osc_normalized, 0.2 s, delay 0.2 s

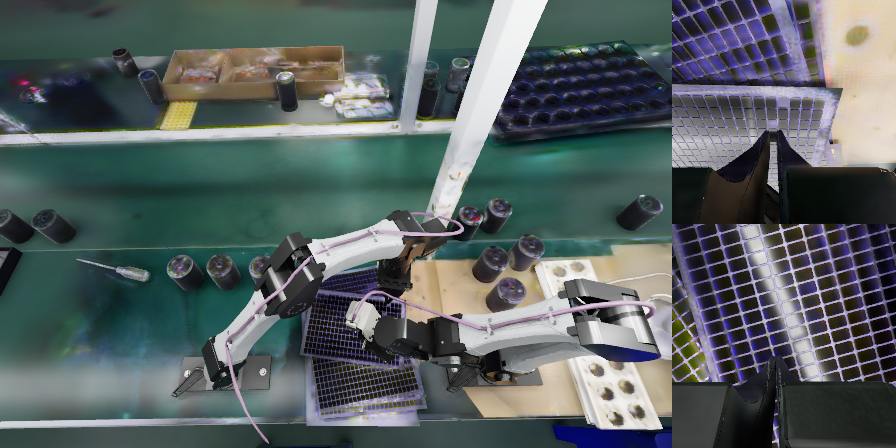R 61 -21 31, 30 66 -69, 91 -41 0, 0. L 165 -80 55, 0 3 -100, -15 -99 -3, 5. Camera -154 38 892, 54 1 -84, -1 -100 -2

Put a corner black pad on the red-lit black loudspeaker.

[-0.003, -0.002, -0.005, -0.006, 0.004, 0.003, 1.00, -0.003, -0.003, -0.003, 0.000, 0.000, 0.000, 1.00]
